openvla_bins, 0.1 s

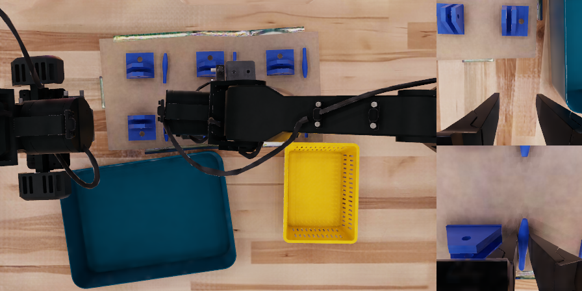R 30 -41 840, -2 -2 100, 100 -1 2, 8. L -213 -24 727, 17 -4 99, 5 100 3, 30. Camera 857, 0 3 -100

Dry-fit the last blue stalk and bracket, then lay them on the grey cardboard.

128 128 128 128 128 128 72 128 128 128 128 128 128 94
